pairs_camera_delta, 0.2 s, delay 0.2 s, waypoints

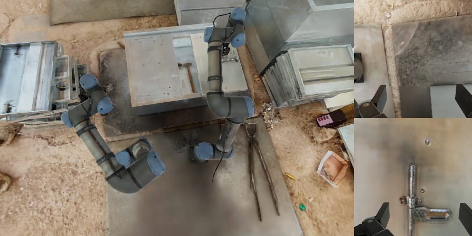R 314 -483 1191, -6 25 97, -19 -95 23, 88. L -453 -65 1068, -12 36 93, -10 -93 35, 86. Camera 1374, 5 -31 -95

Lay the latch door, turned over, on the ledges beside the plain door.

R: position x=+5 y=+13 z=+27 rotation rx=-0.4 ry=-0.2 rz=+0.1 grip=-27 | L: position x=+0 y=+0 z=+0 rotation rx=+0.1 ry=+0.0 rz=+0.1 grip=+1
